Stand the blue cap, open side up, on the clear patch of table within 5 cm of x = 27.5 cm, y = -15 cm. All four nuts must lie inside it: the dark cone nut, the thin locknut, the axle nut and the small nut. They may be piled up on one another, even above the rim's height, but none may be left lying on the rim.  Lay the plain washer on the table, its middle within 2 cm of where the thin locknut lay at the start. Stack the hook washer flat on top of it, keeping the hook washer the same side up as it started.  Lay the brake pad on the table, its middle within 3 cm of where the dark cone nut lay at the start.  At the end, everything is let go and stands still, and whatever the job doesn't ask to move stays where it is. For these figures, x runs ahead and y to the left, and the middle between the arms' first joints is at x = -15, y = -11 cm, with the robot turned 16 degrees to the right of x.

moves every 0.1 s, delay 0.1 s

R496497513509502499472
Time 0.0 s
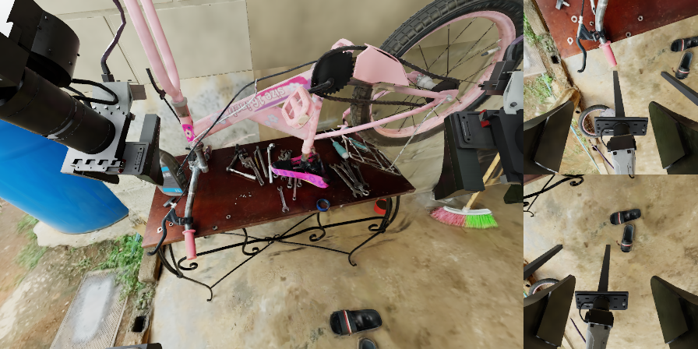C547 R574567295503589546599502489087 L437568308505588546599500490087

R491493525518503498472
R484503540523502497482
R479508551527501497500
R476518559527501498500
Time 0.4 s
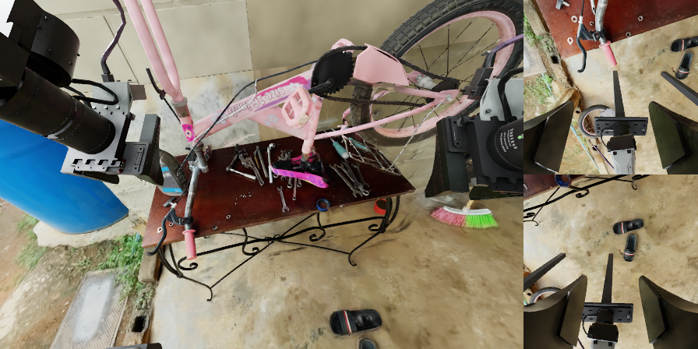C547 R570572301503585553599503490059 L437568308505588546599500490087

R476524566527501498500
R474535571525500498500
R473541573524500499500
R472538572525500499500
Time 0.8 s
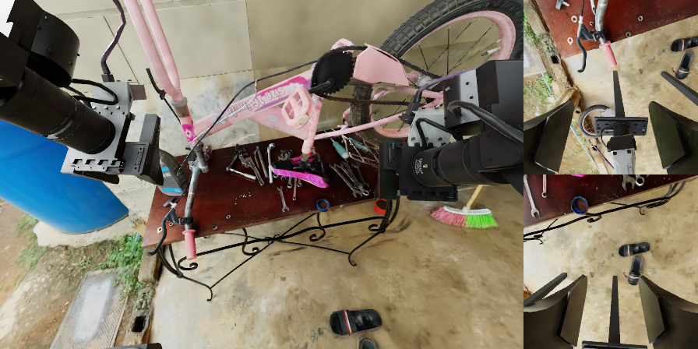C547 R559589315500577564600504495059 L437568308505588546599500490087

R471536572525500500500
R469533568526500500500
R469529566526499500500
R471528560524499500500
